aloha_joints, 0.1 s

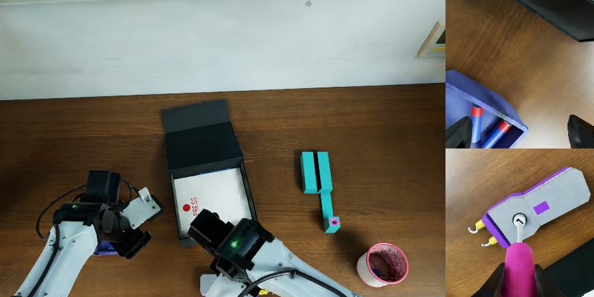R joints 49 93 73 -71 1 -97, 187 -36 138, 0 -1 -100, 55 83 -1, 20. L joints -4 89 58 -49 10 44, 299 198 97, 15 -19 -97, -76 -65 1, 67. Camera 60 -7 941, 47 0 -88, -3 -100 -1
[-0.076, 1.548, 1.014, -0.855, 0.176, 0.763, 0.65, 0.858, 1.628, 1.279, -1.236, 0.011, -1.694, 0.20]

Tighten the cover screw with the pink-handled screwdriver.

[-0.076, 1.548, 1.014, -0.855, 0.176, 0.763, 0.64, 0.855, 1.629, 1.263, -1.219, 0.013, -1.695, 0.08]
